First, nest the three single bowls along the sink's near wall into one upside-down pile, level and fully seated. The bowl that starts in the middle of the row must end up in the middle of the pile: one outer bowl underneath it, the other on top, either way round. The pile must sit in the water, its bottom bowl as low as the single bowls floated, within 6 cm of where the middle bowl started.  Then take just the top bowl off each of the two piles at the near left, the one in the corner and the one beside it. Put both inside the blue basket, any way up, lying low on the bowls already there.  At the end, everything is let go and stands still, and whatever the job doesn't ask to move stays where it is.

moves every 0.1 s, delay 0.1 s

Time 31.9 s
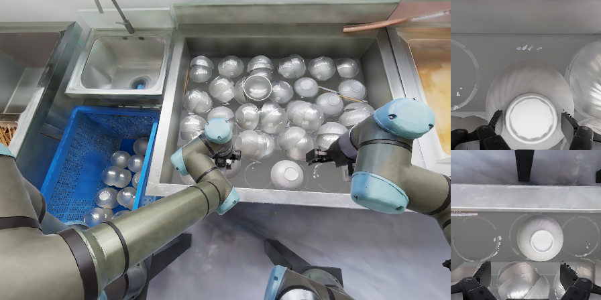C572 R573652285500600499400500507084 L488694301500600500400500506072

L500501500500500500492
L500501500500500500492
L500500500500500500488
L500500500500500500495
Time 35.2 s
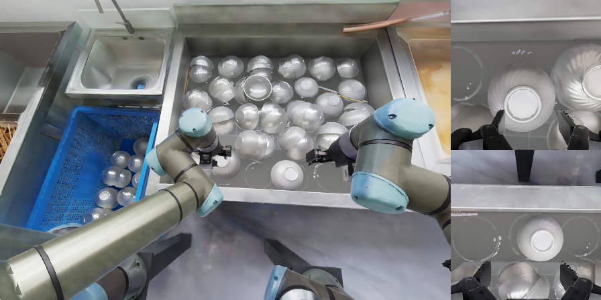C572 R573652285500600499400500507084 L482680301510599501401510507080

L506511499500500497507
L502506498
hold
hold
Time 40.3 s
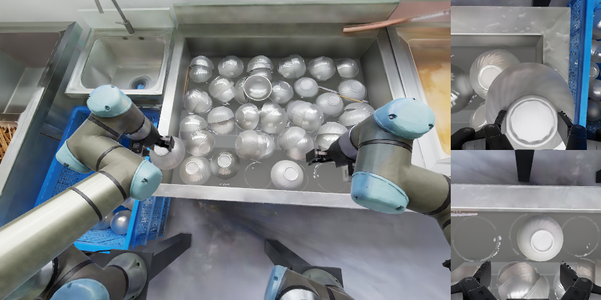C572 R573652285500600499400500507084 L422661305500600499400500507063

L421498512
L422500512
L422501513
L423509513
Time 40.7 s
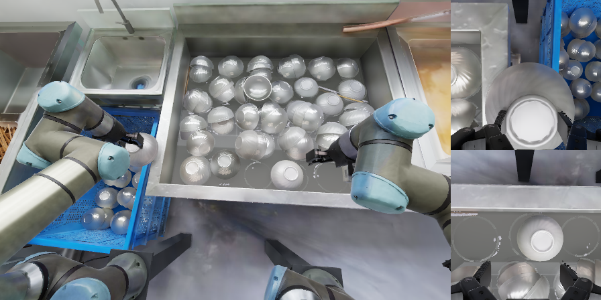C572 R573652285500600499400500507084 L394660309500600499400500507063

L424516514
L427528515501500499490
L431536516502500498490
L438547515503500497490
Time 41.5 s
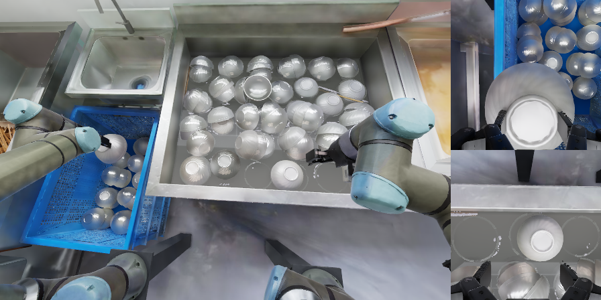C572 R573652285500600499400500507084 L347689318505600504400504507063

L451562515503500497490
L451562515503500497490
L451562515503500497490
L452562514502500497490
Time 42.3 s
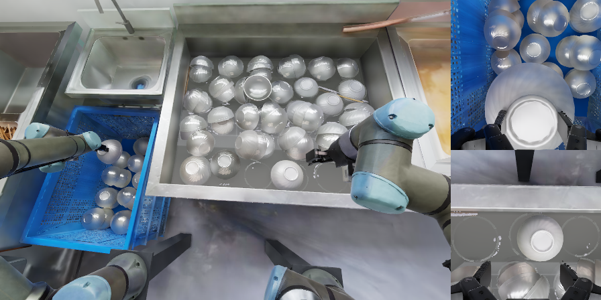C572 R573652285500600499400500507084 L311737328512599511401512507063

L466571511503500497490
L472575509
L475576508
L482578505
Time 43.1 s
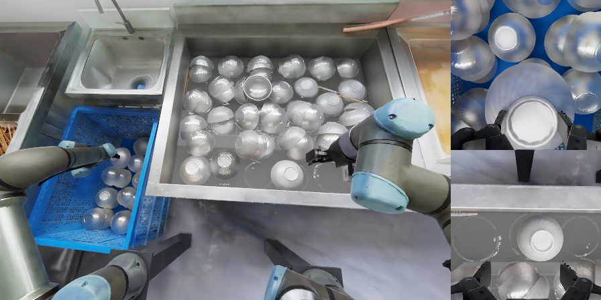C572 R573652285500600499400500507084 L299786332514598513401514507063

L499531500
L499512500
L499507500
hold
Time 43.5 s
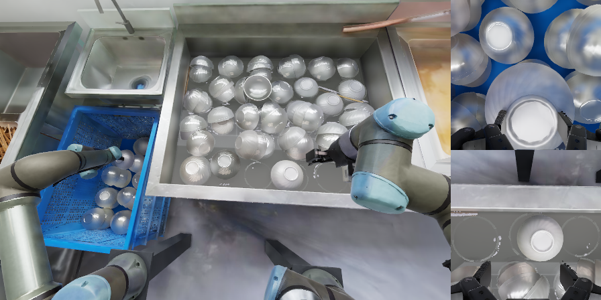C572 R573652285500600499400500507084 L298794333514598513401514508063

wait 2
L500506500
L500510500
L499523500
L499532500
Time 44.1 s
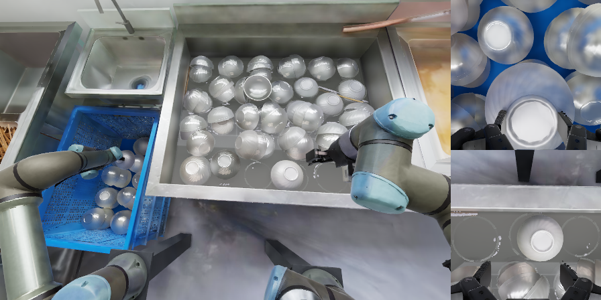C572 R573652285500600499400500507084 L298797333514598513401514508063

L498542500
L499544500
L501541501
L503536503
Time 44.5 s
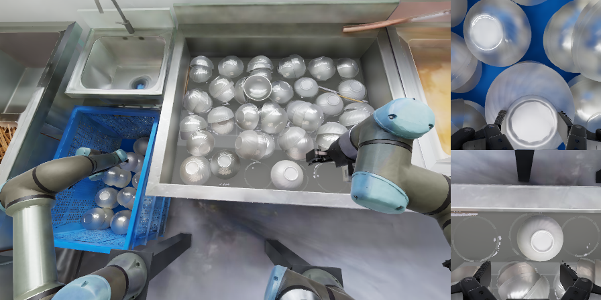C572 R573652285500600499400500507084 L298812333514598513401514508063

L504527503
L504521503
L503514501
L503511501
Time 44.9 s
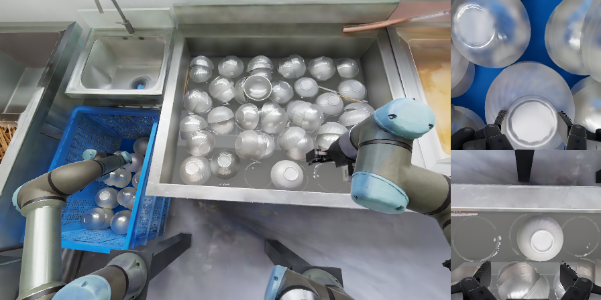C572 R573652285500600499400500507084 L299820334514598513401514508063

L502506501499499500521
L502503501499499500521
L501501500499500500521
L501501500500500500514
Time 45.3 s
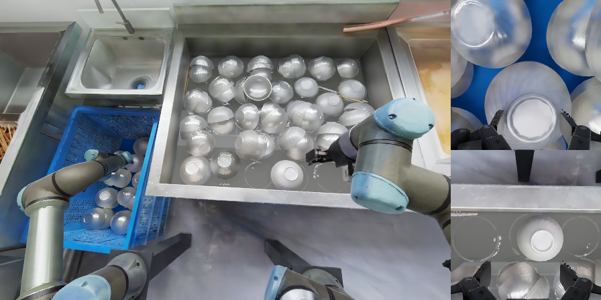C572 R573652285500600499400500507084 L299822334514598512401514507083

hold
hold
hold
hold
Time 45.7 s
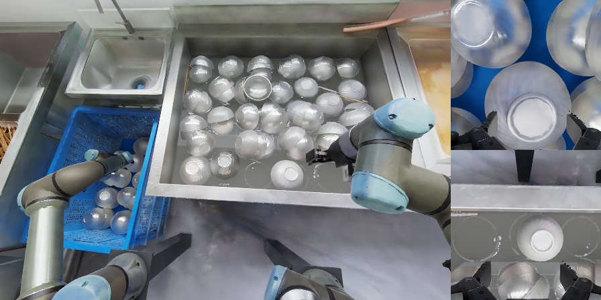C572 R573652285500600499400500507084 L299822334514598513401514507083

L500494499
L500487499
L499469499
L497456500
L497438498
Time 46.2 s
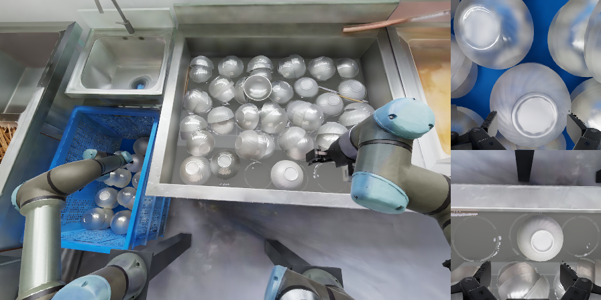C572 R573652285500600499400500507084 L300814333515598512401514507083

L497430497
L502421496
L507420494
L514419492
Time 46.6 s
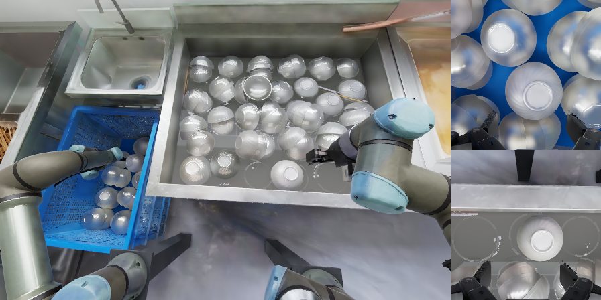C572 R573652285500600499400500507084 L301785330515598512401514507083

L520421490
L527424489499500502500
L532426487498500503500
L539430486498500504500
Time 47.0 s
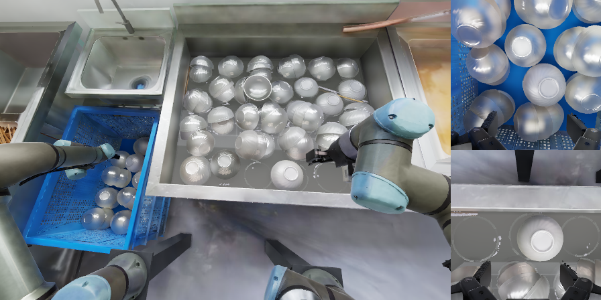C572 R573652285500600499400500507084 L310762326513599511401512507083

L542432485498500503500
L547436484498500503500
L547437484498500503500
L549438483499500503500
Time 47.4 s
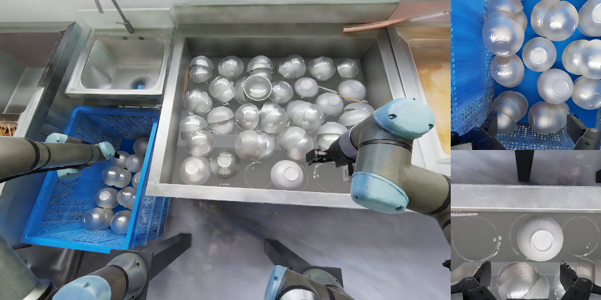C572 R573652285500600499400500507084 L329736319509599507401509506083

L549438483499500503500
L549438482498500502500
L549438482498500503500
L549438482498500503500
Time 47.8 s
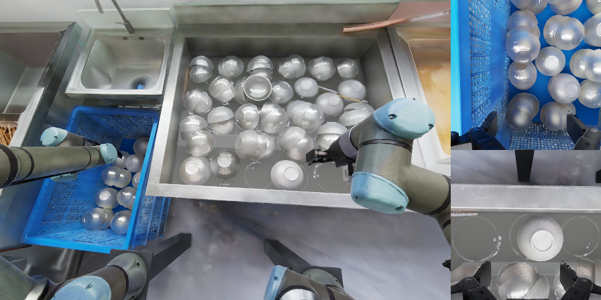C572 R573652285500600499400500507084 L344717314507600505400506506083

L550439482498500503500
L549439482498500502500
L550438482498500502500
L553442482498500503500
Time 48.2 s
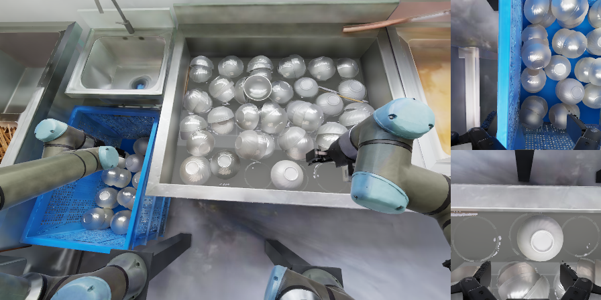C572 R573652285500600499400500507084 L363695308504600502400503506083

L556445482498500503500
L563454482499500503500
L566460483
L573472484
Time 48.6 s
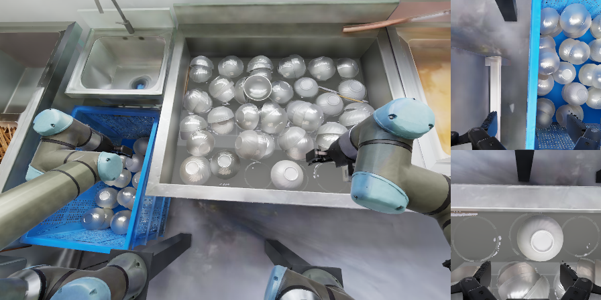C572 R573652285500600499400500507084 L385677302500600500400500506083

L575479485
L578490486
L578495487
L578499488
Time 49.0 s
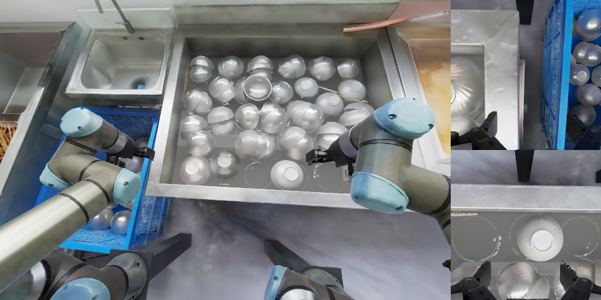C572 R573652285500600499400500507084 L416672297500600500400500506083

L579499488
L574510489
L570521490
L553533493
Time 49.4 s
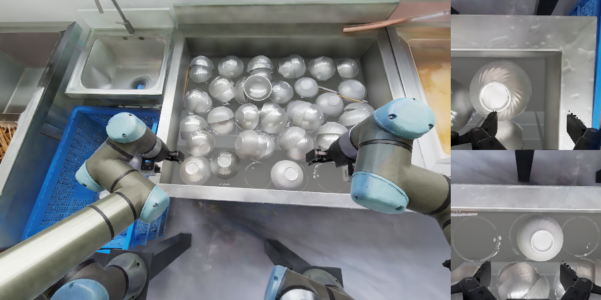C572 R573652285500600499400500507084 L440676294500600500400500506083

L539536496
L520531498
L513523499
L504510499
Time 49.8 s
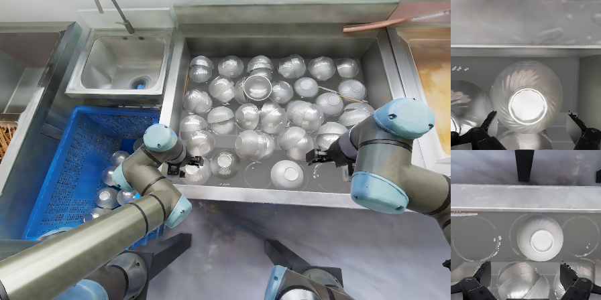C572 R573652285500600499400500507084 L450686294500600501400500506083

L502504500
hold
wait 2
L500506500499500500494
L500513500499500500494
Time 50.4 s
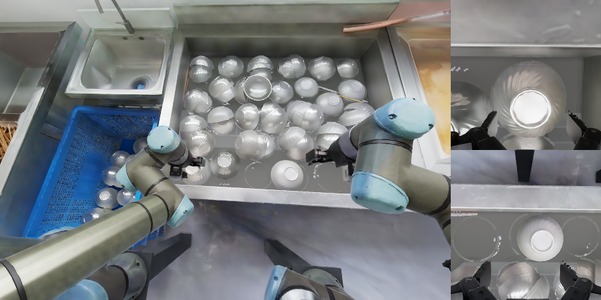C572 R573652285500600499400500507084 L451688293500600500400500506083

L500523500499500500495
L499527500
L498522499500500500495
L498515499500500500495
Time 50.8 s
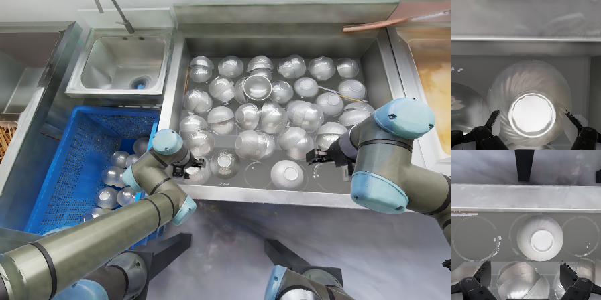C572 R573652285500600499400500507084 L451696293500600500400500506078

L499506499500500500491
L499504500
L499501500500500500492
L499502500
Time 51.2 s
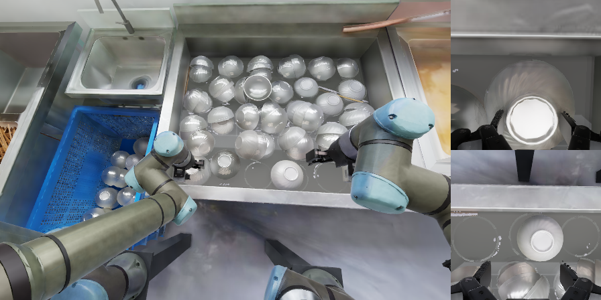C572 R573652285500600499400500507084 L451698293500600500400500506069

L500501500500500500491
L499501499500500501495
L499500499500500501490
L499499499500500500491
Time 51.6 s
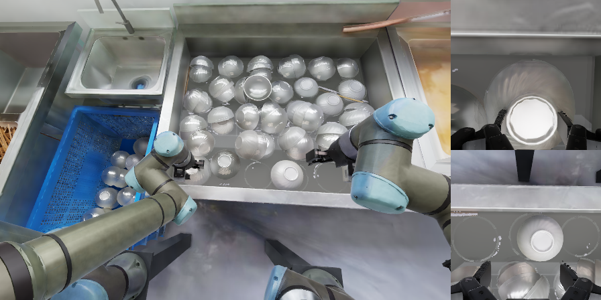C572 R573652285500600499400500507084 L451698293500600500400500506063

L500498500500500500477
L500497500500500500477
L500492500500500500460
L500487500500500500460
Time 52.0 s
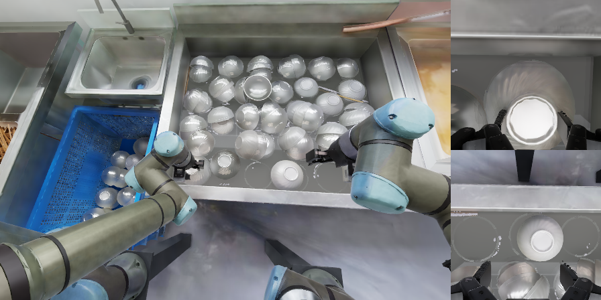C572 R573652285500600499400500507084 L451697293499600500400499506063

L501473500500500500460
L500462501
L501447501
L501440501
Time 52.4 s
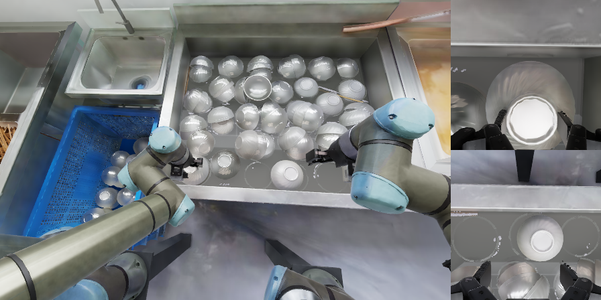C572 R573652285500600499400500507084 L451685293499600499400499506063

L498437501
L495440501
L483455502
L474468503
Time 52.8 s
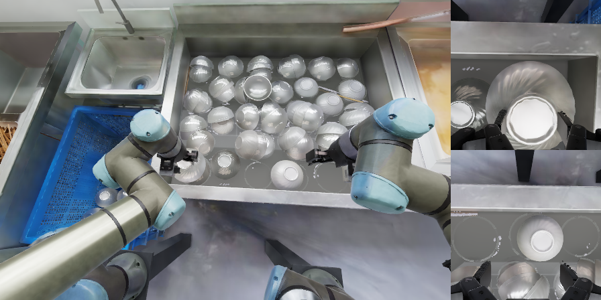C572 R573652285500600499400500507084 L449664293499600500400499506063

L473485503
L480493502
L491499501
L495500500
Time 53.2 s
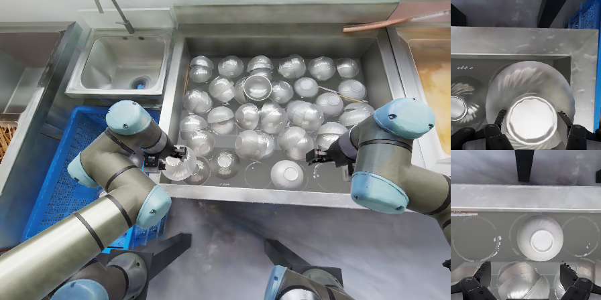C572 R573652285500600499400500507084 L441660294499600500400499506063

hold
hold
L493500500
L487500501
L472499502
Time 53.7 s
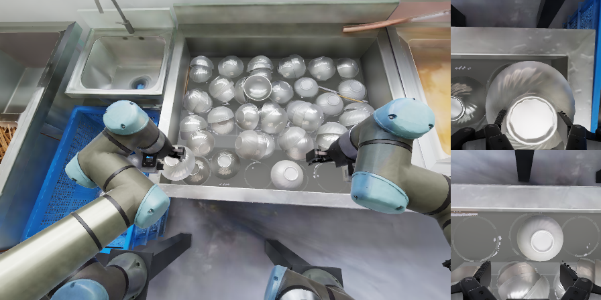C572 R573652285500600499400500507084 L439660294499600500400499506063

L461499504
L444500505
L436500506
L427500506
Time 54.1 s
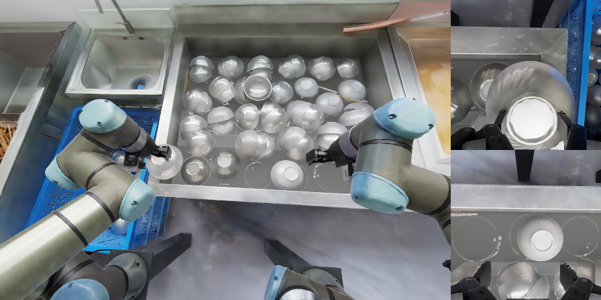C572 R573652285500600499400500507084 L421660295499600500400499506063

L424500507
L421502507
L422503507
L424510508
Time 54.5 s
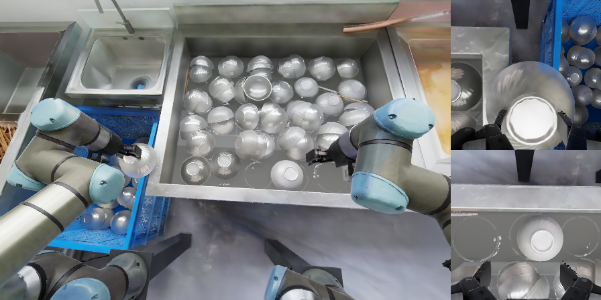C572 R573652285500600499400500507084 L393660297499600500400499506063

L426517508
L430531508500501499490
L434539508500501498490
L442551507
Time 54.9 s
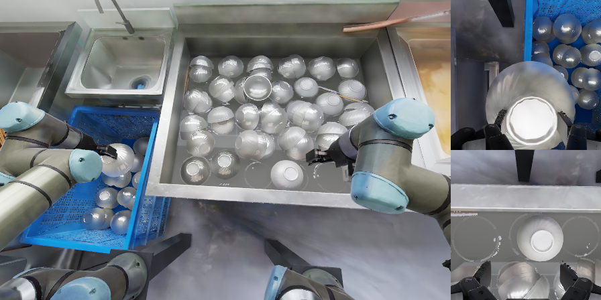C572 R573652285500600499400500507084 L368670299500600500400500507063

L449556507500500498490
L455563507499500498490
L458566507499500497490
L459567507
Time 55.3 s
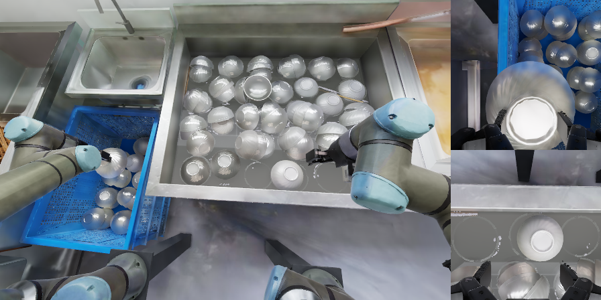C572 R573652285500600499400500507084 L350691302503600499400503506063

L459567506500500498490
L459567506500500498490
L459567506
L460567506500500498490
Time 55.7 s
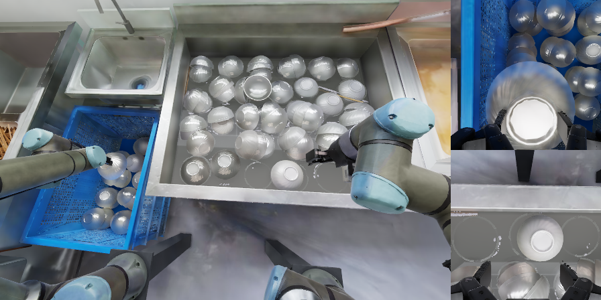C572 R573652285500600499400500507084 L335715303506600499400506506063

L459567506500500498490
L461568506500500497490
L461569506
L468571504499500497490
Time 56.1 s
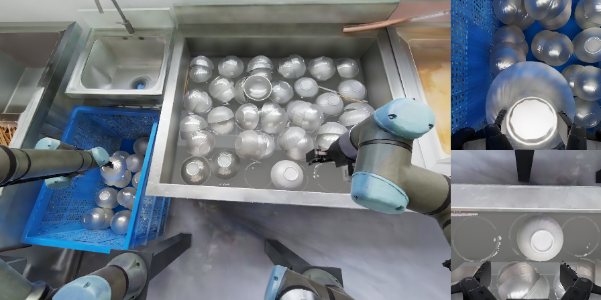C572 R573652285500600499400500507084 L321740305508600499401508506063

L472573502
L481576500
L485577499
L494579497
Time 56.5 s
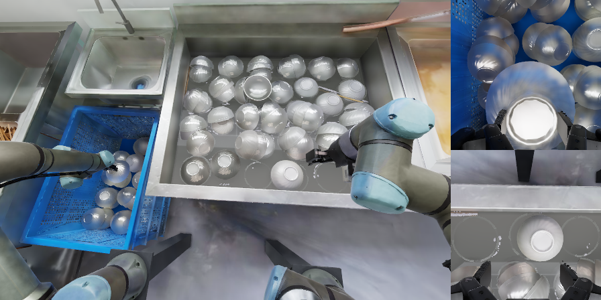C572 R573652285500600499400500507084 L313766306510599499401510506063

L498579496
L504578495
L506577495
L506568495
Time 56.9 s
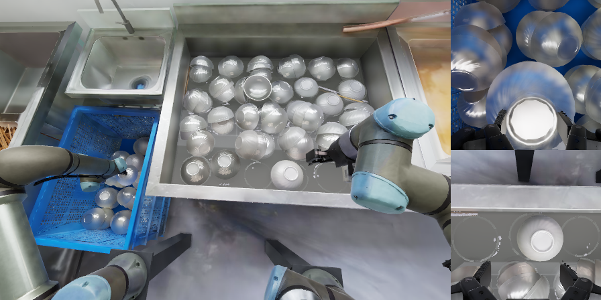C572 R573652285500600499400500507084 L313797304510599499401510506063

L506561495
L505550496
L505545497
L504533498
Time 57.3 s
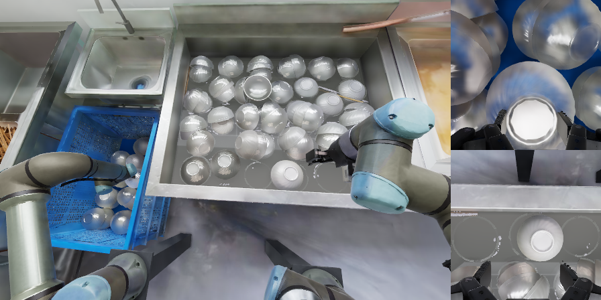C572 R573652285500600499400500507084 L314814303510599499401510506063

L503526498
L503518498
L502515499
L502508499500500500521
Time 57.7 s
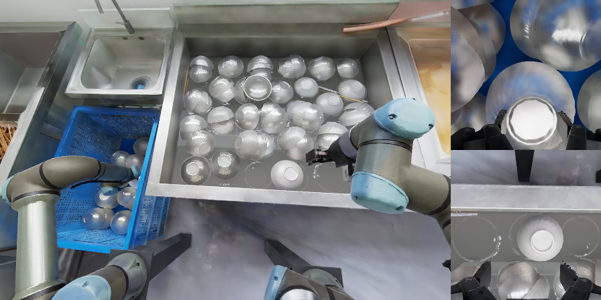C572 R573652285500600499400500507084 L315821303510599499401510506063

L501504500500500500521
L501501500500500500521
L501501500500500500515
hold
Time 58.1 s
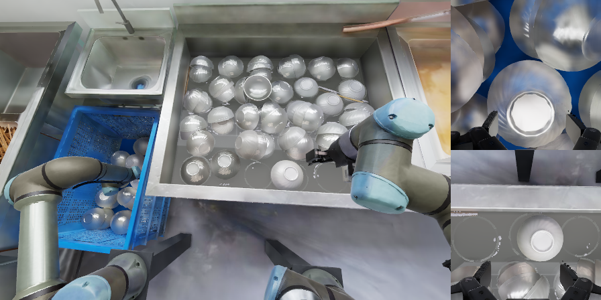C572 R573652285500600499400500507084 L315822303510599499401510506083

hold
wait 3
L500494500
L499486500
L496466503
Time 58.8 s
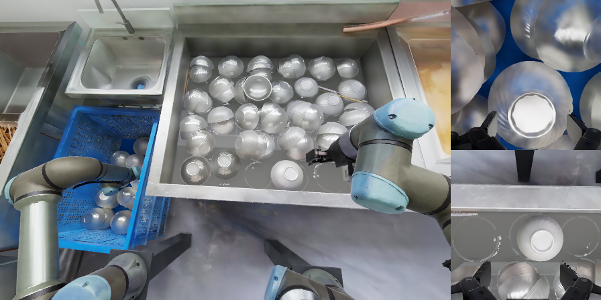C572 R573652285500600499400500507084 L316821302510599498401510506084

L494450506
L492434508
L491428510
L489424512501500502500
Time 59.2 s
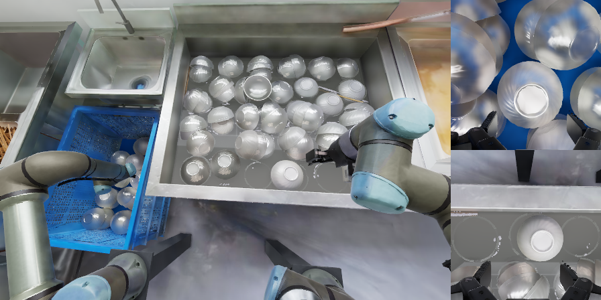C572 R573652285500600499400500507084 L314801304510599498401510506084

L489424514501500504500
L489425516501500506500
L489425518501500505500
L490431516501500505500
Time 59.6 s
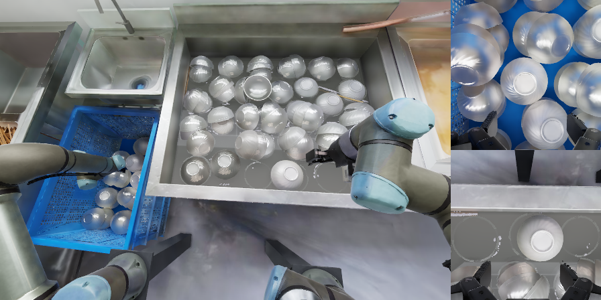C572 R573652285500600499400500507084 L310774309505600499400505506084

L490437515501500504500
L493455511500500503500
L495469508500500502500
L498486504
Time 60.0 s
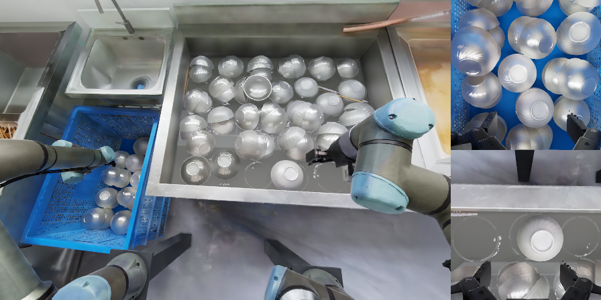C572 R573652285500600499400500507084 L307757313501600499400501506084

L499493502
L499498501
L499498501
L499498501
L499498501
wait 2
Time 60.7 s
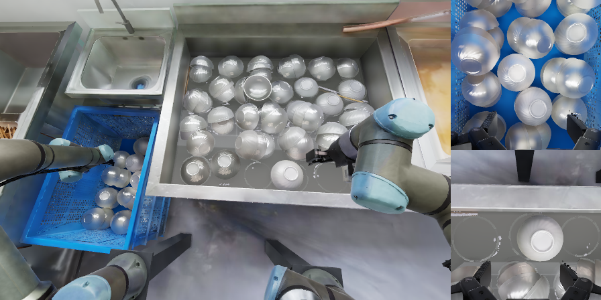C572 R573652285500600499400500507084 L307755313500600499400500506084

hold
hold
hold
hold
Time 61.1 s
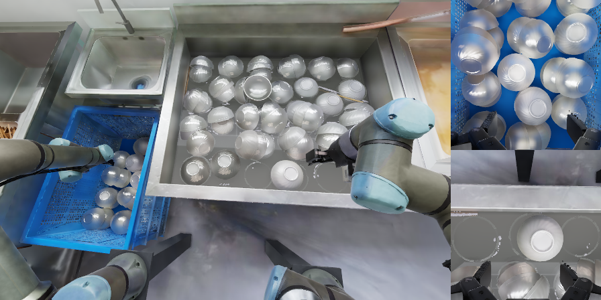C572 R573652285500600499400500507084 L307755314500600499400500506084

hold
hold
hold
hold
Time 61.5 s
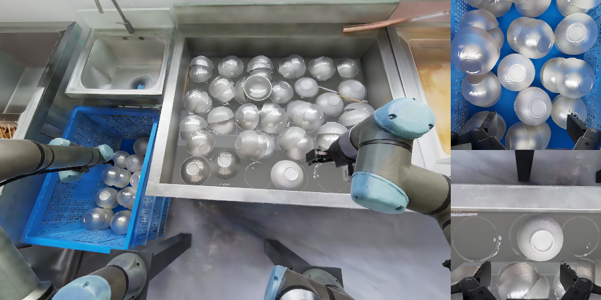C572 R573652285500600499400500507084 L307755313500600499400500506084

hold
hold
hold
hold
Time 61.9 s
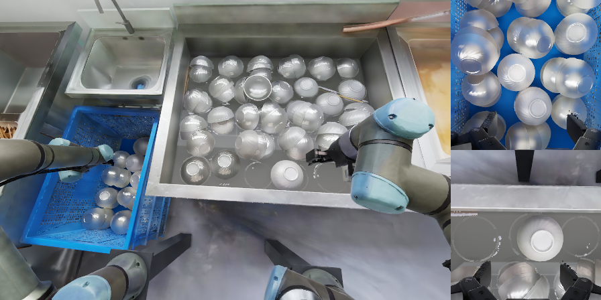C572 R573652285500600499400500507084 L307755313500600499400500506084

done
